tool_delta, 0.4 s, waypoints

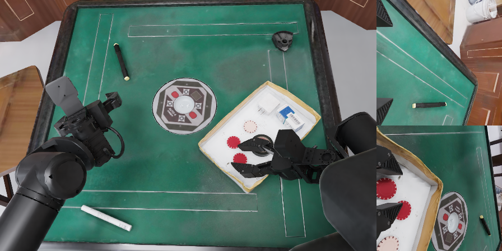R 93 821 295, -72 63 30, 39 0 92, 49. L -300 708 396, -36 71 60, 85 -1 52, 108. Camera 848, -5 90 43, 100 6 0

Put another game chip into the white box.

R532499474500499499540 L500500500500500500499
